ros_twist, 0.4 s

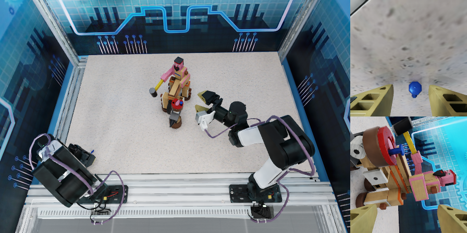R 348 -90 157, 64 76 -7, 22 -10 97, 64. L 162 393 16, 32 -20 -93, 51 86 0, 37. Camera -165 -2 933, 49 1 -87, -1 -100 -2

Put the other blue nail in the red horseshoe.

right_twist: {linear: {x: 0.000, y: 0.000, z: 0.000}, angular: {x: 0.00, y: 0.00, z: 0.00}}
right_gripper: {position: 0.064}
left_twist: {linear: {x: 0.000, y: -0.003, z: 0.001}, angular: {x: -0.01, y: -0.01, z: -0.01}}
left_gripper: {position: 0.032}
